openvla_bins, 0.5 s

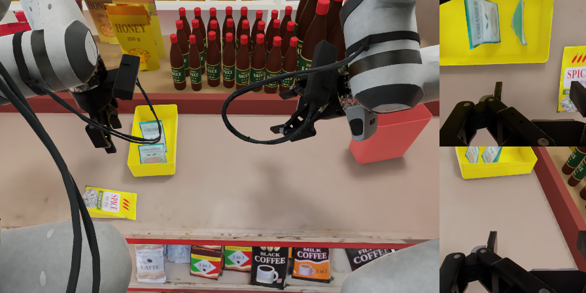R 127 -74 746, -67 13 73, 29 -86 41, 87. L -245 -18 781, 11 68 72, 4 73 -69, 76. Camera 716, -2 -63 -78

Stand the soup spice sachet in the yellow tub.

128 128 128 128 128 128 255 96 171 119 132 139 126 254
